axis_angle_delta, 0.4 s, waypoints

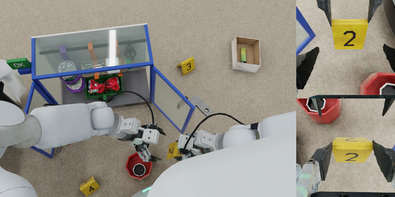R 274 -83 116, 24 47 -85, 89 -45 0, 58. L 294 -40 113, -32 -63 -70, -89 45 0, 91. Camera 103 66 1172, 34 -9 -94, -25 -97 0

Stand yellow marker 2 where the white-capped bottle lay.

right gripper: 1.7
left position: -1.3 -2.6 -2.9; rotation: -0.93 0.34 -0.14 0.7; gripper: 7.2
